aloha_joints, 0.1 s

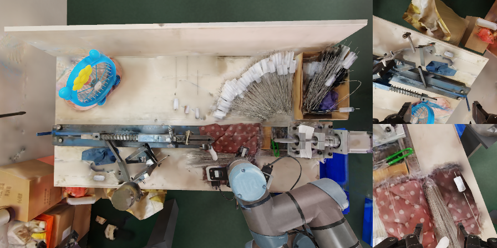R joints 93 -103 122 -104 -94 -47, 350 -173 189, -7 -6 -100, -76 65 1, 52. L joints 72 -126 112 -102 -82 -16, 372 356 416, 45 -1 -89, 0 100 -1, 87. Camera 533 -90 965, 1 4 -100, -34 -94 -5
[1.250, -2.193, 1.960, -1.773, -1.439, -0.286, 1.00, 1.615, -1.798, 2.125, -1.822, -1.634, -0.812, 0.60]

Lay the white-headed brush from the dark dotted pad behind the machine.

[1.250, -2.193, 1.960, -1.773, -1.439, -0.286, 1.00, 1.629, -1.995, 2.430, -1.953, -1.682, -1.173, 0.60]
